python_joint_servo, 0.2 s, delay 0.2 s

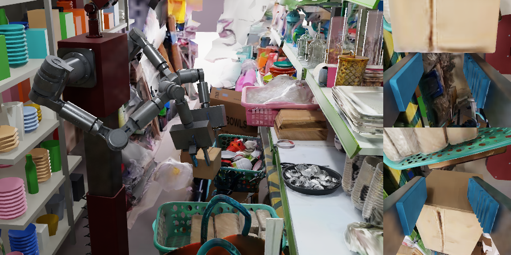R joints 148 -98 50 72 32 -102 -41, 452 -147 100, 24 22 -94, -97 5 -24, 41. L joints -137 -109 150 -65 -27 85 31, 460 7 99, 22 -25 -94, -97 5 -24, 41. Torso joints 360. Base. Camera 784 -1627 792, -23 91 -34, 97 24 0
right.servo_j([2.589, -1.713, 0.880, 1.265, 0.565, -1.778, -0.707])
right.gripper.move(0.041)
left.servo_j([-2.395, -1.902, 2.616, -1.128, -0.475, 1.480, 0.534])
left.gripper.move(0.041)
torso.move(0.360)
base.move(0.000, 0.000, 0.000)

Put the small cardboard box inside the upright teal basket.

right.servo_j([2.589, -1.713, 0.880, 1.264, 0.565, -1.778, -0.708])
right.gripper.move(0.040)
left.servo_j([-2.395, -1.902, 2.616, -1.130, -0.475, 1.481, 0.533])
left.gripper.move(0.040)
base.move(0.000, -0.020, -0.005)
